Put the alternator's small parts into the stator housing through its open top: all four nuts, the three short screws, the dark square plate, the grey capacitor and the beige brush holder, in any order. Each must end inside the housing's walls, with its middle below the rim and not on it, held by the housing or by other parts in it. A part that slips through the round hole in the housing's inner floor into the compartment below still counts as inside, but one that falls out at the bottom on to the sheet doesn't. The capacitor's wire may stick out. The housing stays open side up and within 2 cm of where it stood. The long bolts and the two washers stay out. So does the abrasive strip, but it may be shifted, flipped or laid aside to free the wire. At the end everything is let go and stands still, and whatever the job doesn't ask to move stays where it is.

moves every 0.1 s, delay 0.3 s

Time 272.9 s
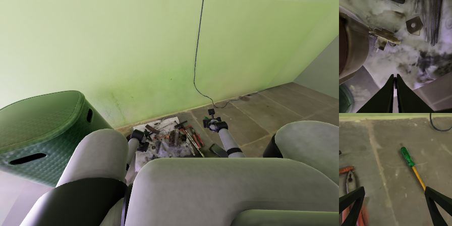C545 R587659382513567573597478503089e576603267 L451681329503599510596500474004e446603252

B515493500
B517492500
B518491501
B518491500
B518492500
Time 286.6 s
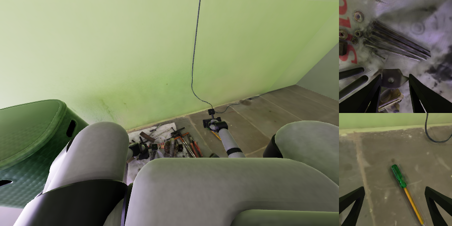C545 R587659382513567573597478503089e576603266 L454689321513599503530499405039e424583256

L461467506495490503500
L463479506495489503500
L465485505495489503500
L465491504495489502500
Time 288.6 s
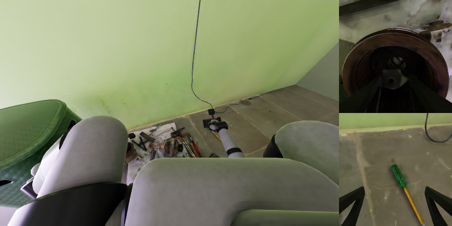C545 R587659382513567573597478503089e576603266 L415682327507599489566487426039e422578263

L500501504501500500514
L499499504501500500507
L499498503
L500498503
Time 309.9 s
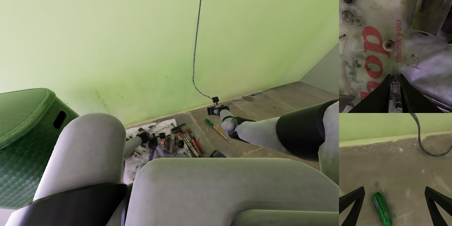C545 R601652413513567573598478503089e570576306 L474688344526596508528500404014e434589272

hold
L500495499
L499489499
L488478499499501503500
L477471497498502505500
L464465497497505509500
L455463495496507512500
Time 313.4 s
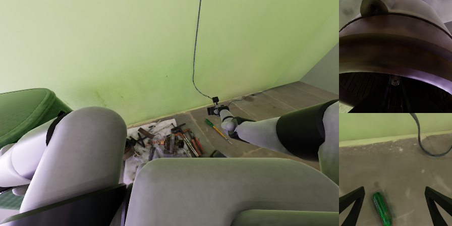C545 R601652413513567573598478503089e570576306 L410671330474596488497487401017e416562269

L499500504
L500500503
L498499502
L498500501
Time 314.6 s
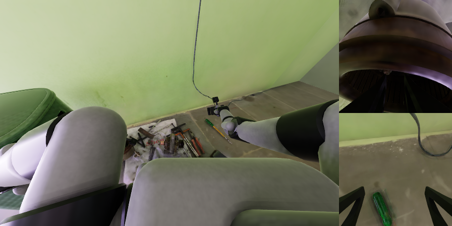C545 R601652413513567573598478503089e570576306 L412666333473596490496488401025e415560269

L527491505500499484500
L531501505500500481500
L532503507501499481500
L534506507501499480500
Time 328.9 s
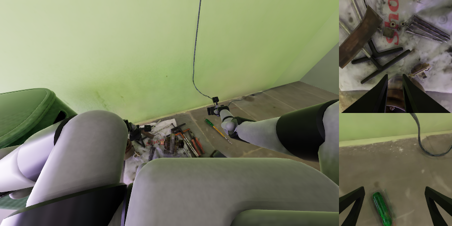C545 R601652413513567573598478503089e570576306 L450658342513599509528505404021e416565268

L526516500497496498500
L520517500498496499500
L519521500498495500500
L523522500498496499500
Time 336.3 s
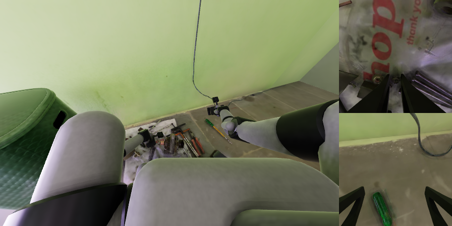C545 R601652413513567573598478503089e570576306 L467688344514599505540499408013e435589274

L496502500
L496502501
L496502501
L496502501
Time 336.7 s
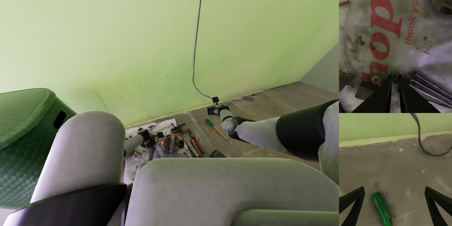C545 R601652413513567573598478503089e570576306 L467688344514599505540499408010e435588274

L496502501
L496502501
L496502501
L496502501
L496502501
L496502501
L496502500
L496502501
L496502501
L496495500500500501495
L495488500500500501495
L489478498500495500495
L482472496499490499507
L471470494499485499500
L465471492499481499500
L464472489498480498500
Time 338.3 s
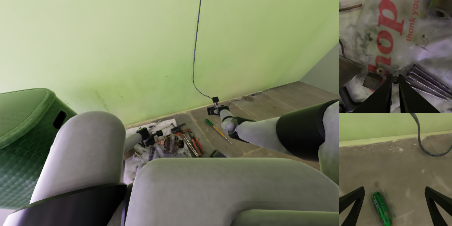C545 R601652413513567573598478503089e570576306 L464679345515599507545499411010e430585272

L466474487498480497500
L467478488498481497500
L469481487497481497500
L471486486497483497500
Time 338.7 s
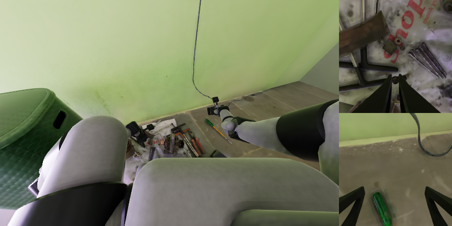C545 R601652413513567573598478503089e570576306 L450665344516598512568498427010e423581265

L470488488498485497500
L474492488497487497500
L472495488497486497500
L471495489498485497500
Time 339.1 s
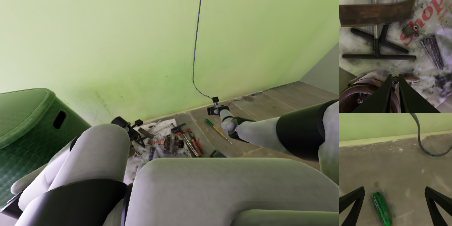C545 R601652413513567573598478503089e570576306 L437657342517597516584494446010e419580258

L476498490498488497500
L481510490497490497500
L482519490497490497500
L488526493498493497500
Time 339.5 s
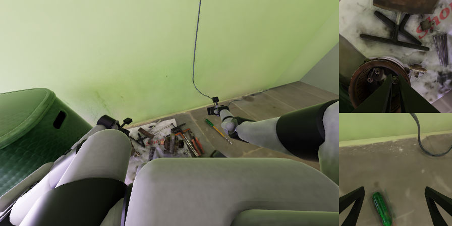C545 R601652413513567573598478503089e570576306 L424652340515597519592493462010e419582254

L496526496
L501523498
L501517500
L500513501
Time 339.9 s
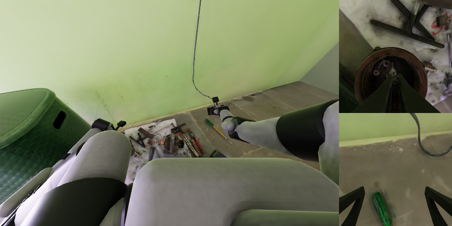C545 R601652413513567573598478503089e570576306 L418661337516597518595489472010e420584253

L500511501
L502511500
L502511500
L502510500
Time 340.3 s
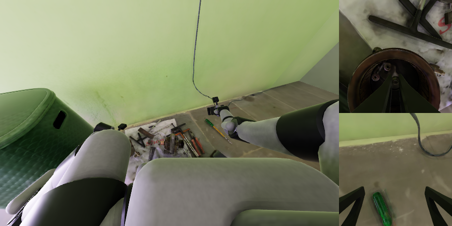C545 R601652413513567573598478503089e570576306 L417666337517597518595489472010e422585254

L502509500
L502509500
L502507500
L502504500500501500514
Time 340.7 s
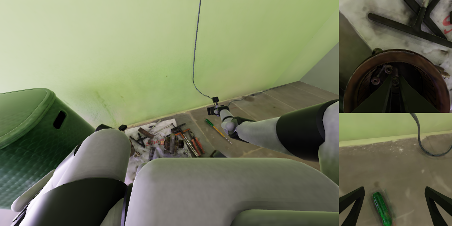C545 R601652413513567573598478503089e570576306 L417669337517597518595489472010e422586254

L503502500500501500514
L503502499500501500510
L503502499
L503502499
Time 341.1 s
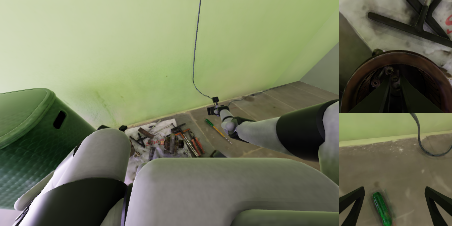C545 R601652413513567573598478503089e570576306 L417670337516597519595489472022e423586255

L502502499
L501502499
L501502499
hold
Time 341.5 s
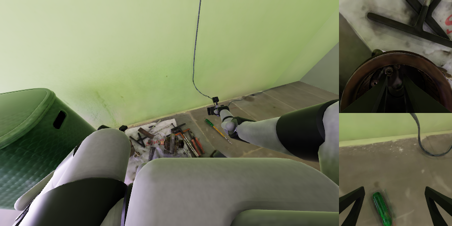C545 R601652413513567573598478503089e570576306 L417670337517597518595489471022e423586254

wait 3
L503488500
L504476501
L504464501
L503458501
L518470501503495501500
L529486500505490501500
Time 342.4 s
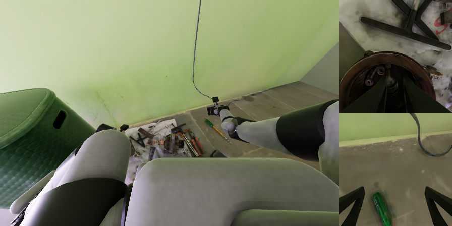C545 R601652413513567573598478503089e570576306 L420663338517597519595489470022e423587253

L529499497503492498500
L531506497504492498500
L528506502506489502500
L538506503507489499500
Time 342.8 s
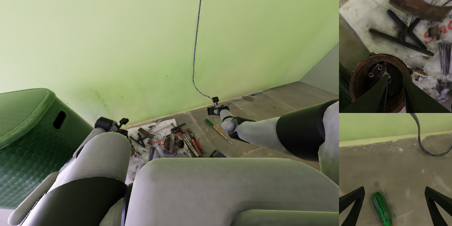C545 R601652413513567573598478503089e570576306 L430654339515595526597491477022e427591250

L535513499502491499500e535525498
L534517500499492501500e532519504
L533517501497493500500
L531519502496493500500
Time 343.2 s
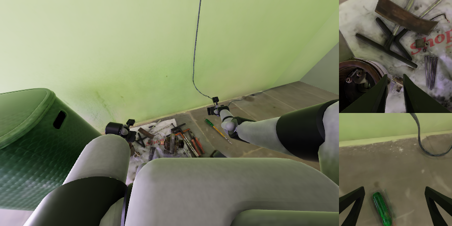C545 R601652413513567573598478503089e570576306 L440655340506593535599497490022e441602248

L528521503495494501500
L529523502495494501500
L525523502495495501500
L522523503495496500500
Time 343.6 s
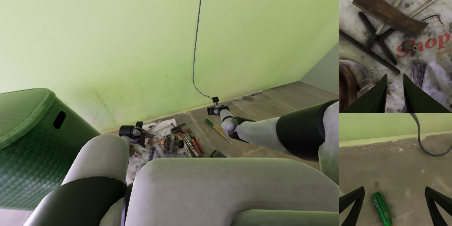C545 R601652413513567573598478503089e570576306 L453663341502595531600498498022e453608250

L516520504495497500500
L511512505498498500500
L505511506e514502507
L500513504499499500500e511502506
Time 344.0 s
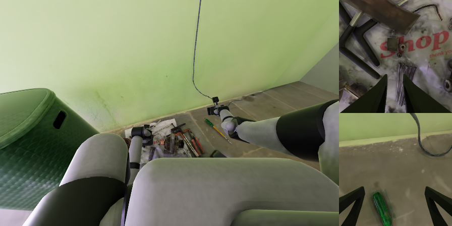C545 R601652413513567573598478503089e570576306 L461673341499597524600500504022e463611254

L503514502
L502509503
L501506504
L501507503
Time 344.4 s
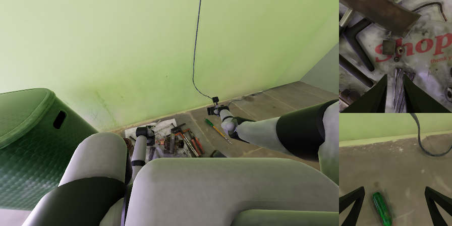C545 R601652413513567573598478503089e570576306 L462677342498597522600501506022e467611257

L501509502
L501508503
L501508503
L501505503
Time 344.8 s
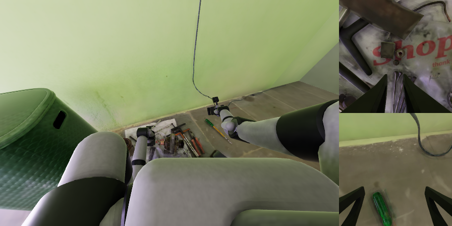C545 R601652413513567573598478503089e570576306 L462680343498597523600501506022e467611258

L502502502e505501503
L502501502e505501502
L503501500
L501501499
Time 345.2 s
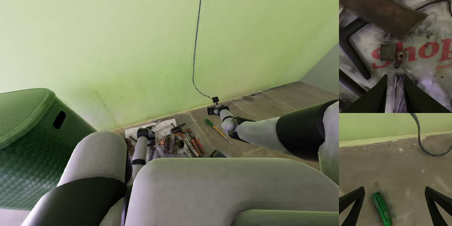C545 R601652413513567573598478503089e570576306 L462682343498597523600501505022e468611259

hold
hold
hold
hold
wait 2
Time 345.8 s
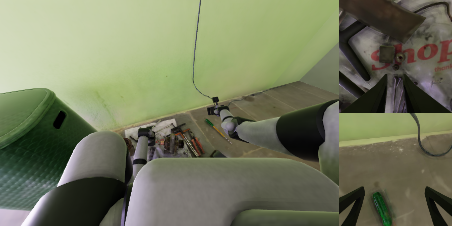C545 R601652413513567573598478503089e570576306 L462681344498597523600501505022e468611259

L500505501
L500508502
L501509503499501500500
L500506505
L498504506
L499506505
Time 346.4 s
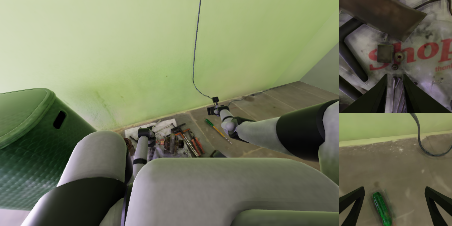C545 R601652413513567573598478503089e570576306 L463684343499598521600500505022e468611260

L500507503
L499504502
L499501503
L499501504
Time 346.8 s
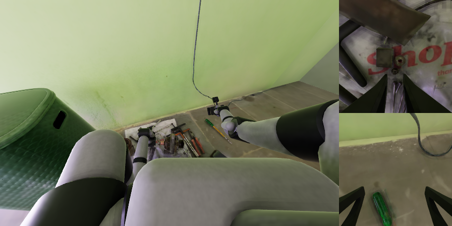C545 R601652413513567573598478503089e570576306 L463686344500598521600499505022e468611261

L499501503
L499501503
hold
hold
hold
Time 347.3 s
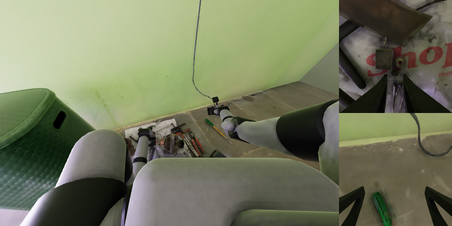C545 R601652413513567573598478503089e570576306 L462686345499598522600500505022e468611261

hold
L500503502
L499505503
L500505502
L500504502
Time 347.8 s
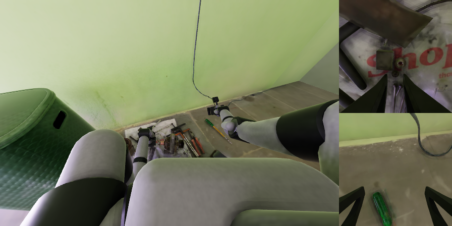C545 R601652413513567573598478503089e570576306 L462686345499598522600500505022e468611262

L500504501
L499504501
L499503500
hold
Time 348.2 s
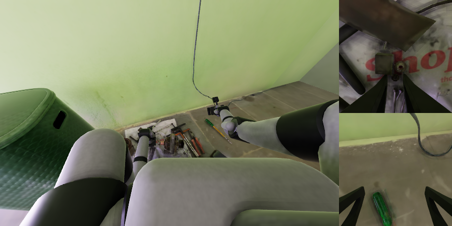C545 R601652413513567573598478503089e570576306 L462688346499598522600500505022e468610263

L499502500
L500502500
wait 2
L499502500
L499502499
L499502499501500501495
L499501500501500501495
L499501500501500501494
L498502500500499500494
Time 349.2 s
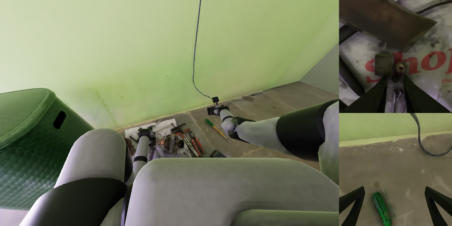C545 R601652413513567573598478503089e570576306 L462688346499598522600500505021e468610263

L499502498499499500494
L500501499500500500495
hold
L499502498
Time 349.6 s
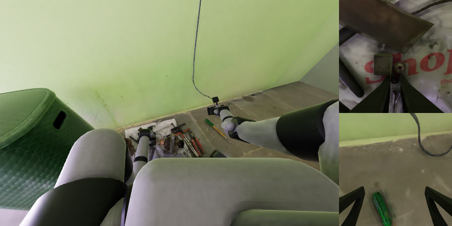C545 R601652413513567573598478503089e570576306 L463688346499597523600500504011e468610263

L500502499
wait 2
L500495499500500500495
L500488498500500500495
L492475496499503499495
L484465495499506498507
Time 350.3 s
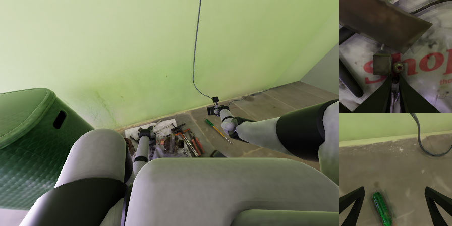C545 R601652413513567573598478503089e570576306 L463687346499597523600500505009e467610262

L472459494499509497500
L467457494499512496500
L457456494500513496500
L456456495500514496500
